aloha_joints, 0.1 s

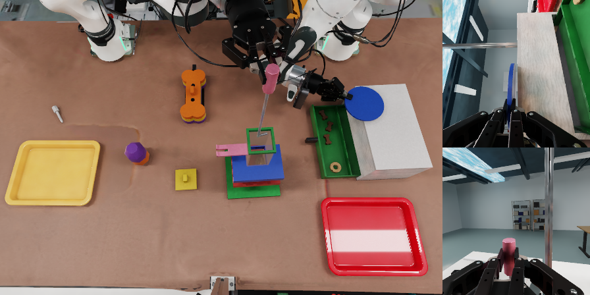R joints 34 20 26 -77 -104 136 99, 584 97 637, 97 26 -2, 26 -97 -2, 22. L joints -22 30 -33 -141 68 69 -85, 342 465 162, 44 90 0, -2 1 -100, 8. Camera 874 25 1039, -35 -3 -93, -1 100 -2
[-0.377, 0.524, -0.580, -2.468, 1.192, 1.206, -1.479, 0.09, 0.586, 0.356, 0.448, -1.348, -1.808, 2.372, 1.728, 0.25]

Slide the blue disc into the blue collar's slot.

[-0.491, 0.549, -0.642, -2.355, 1.068, 1.110, -1.463, 0.00, 0.586, 0.356, 0.448, -1.348, -1.808, 2.372, 1.728, 0.00]
